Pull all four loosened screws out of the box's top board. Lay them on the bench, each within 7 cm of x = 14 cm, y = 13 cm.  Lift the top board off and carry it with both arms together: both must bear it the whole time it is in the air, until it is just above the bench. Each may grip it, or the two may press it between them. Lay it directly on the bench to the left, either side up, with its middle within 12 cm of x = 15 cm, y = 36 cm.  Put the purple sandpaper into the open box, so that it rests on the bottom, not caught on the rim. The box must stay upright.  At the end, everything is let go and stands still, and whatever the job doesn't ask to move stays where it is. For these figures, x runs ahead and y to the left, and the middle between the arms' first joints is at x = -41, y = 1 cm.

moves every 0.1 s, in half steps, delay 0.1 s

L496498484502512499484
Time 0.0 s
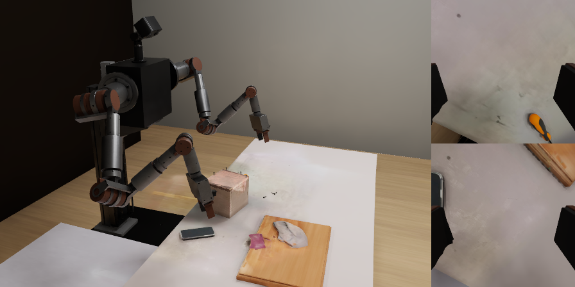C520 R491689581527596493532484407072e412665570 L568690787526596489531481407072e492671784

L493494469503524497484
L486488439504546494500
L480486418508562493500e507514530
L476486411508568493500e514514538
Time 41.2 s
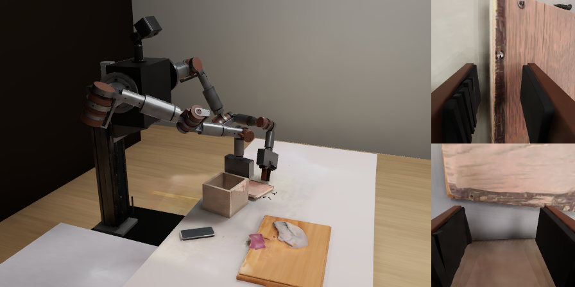C520 R528720699501600502579500439046e468624653 L564724726486585450440452436026e519666818

R499504498e495504510
hold
Re497502510
Re497502510
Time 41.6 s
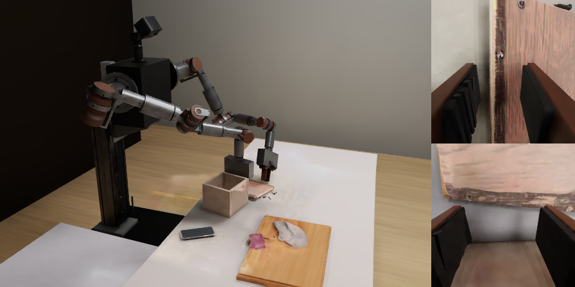C520 R528721699501600502579500439046e468624654 L564724726486585450440452436026e519666818

Re497502510
R500502500 L500502500
R499504498 L497502499
R497502499 L497502497
R497504497499498498500 L497502497
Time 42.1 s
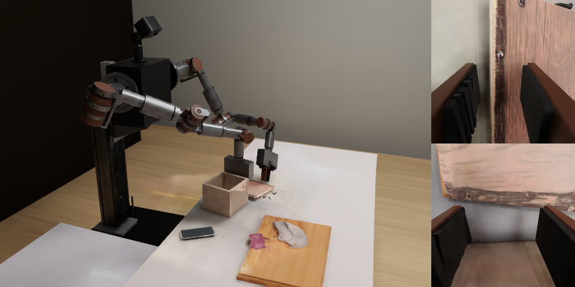C520 R528721699501600502579500439046e468624653 L564724726486585450440452436026e519666818

R499504496 L497502499
R498506494 L499504498
L499502498
R499504498 L497500497
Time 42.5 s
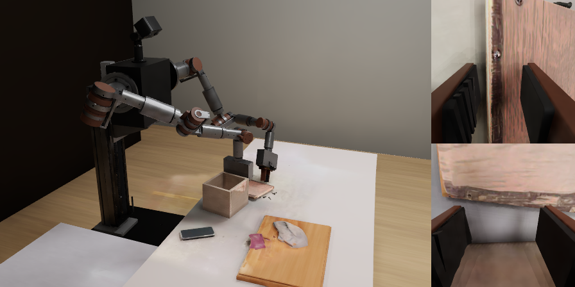C520 R528722699503600502580499440046e468626651 L563724726486585450440452436026e519666817

R497504499497500499500 L497502497
R497502499 L497504497
R497504499e495518493 L497504499
R497504497500498500500e495520493 L497502499
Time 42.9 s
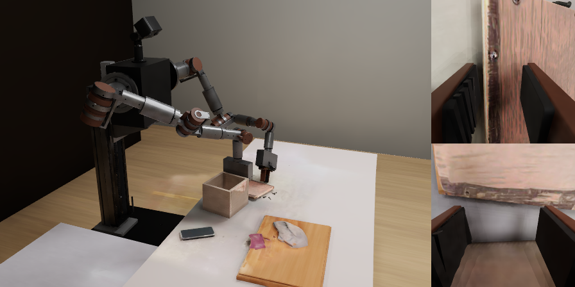C520 R527722698503600501580498440046e467627651 L563725725486585450440452436026e519666817

R496506500 L497502499
R499504496 L497502497
R499502498
R499504498 L500502500
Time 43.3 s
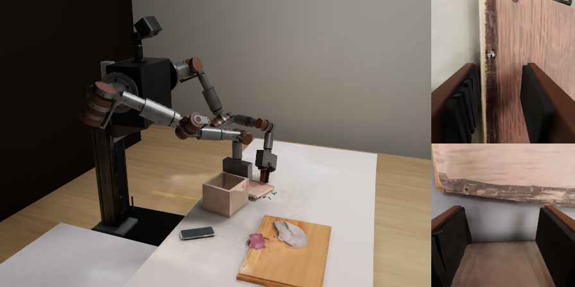C520 R527723698503600501581498441046e467629650 L562725724486585450440452436026e518667817

R497504499499498498500 L500504500
R497504499 L500504500
R499506496 L500504500
R499504498 L500504500
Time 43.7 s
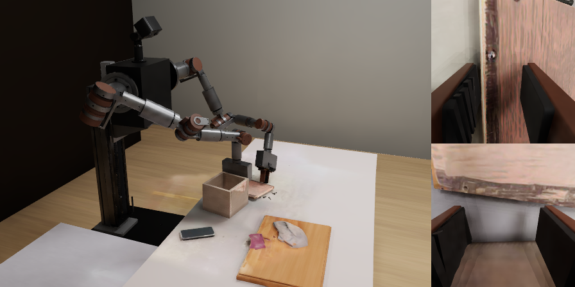C520 R526724698504600501581497442046e467631649 L562726724486585450440452436026e518667817

R497504499 L500504500
hold
R499504498 L500504500
R500504500
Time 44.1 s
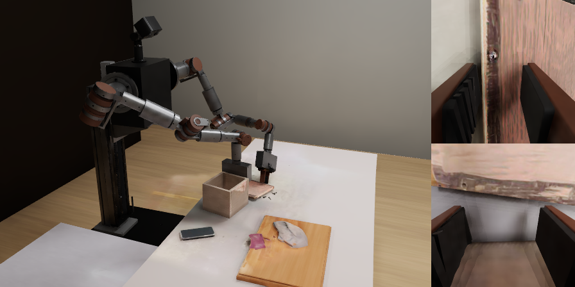C520 R526725697504600501581497442046e466631648 L562726724486585450440452436026e518667817

R500506500 L500504500
R500506500
R500504500e495510504 L498502501
R498502501e495510504 L498502501
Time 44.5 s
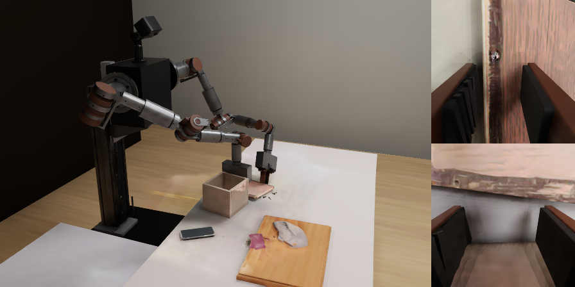C520 R526726696504600500581497442046e466631649 L562727724486585450440452436026e518667816

R497506503 L500504500
R500506500
R500504500 L500504500
R500504500
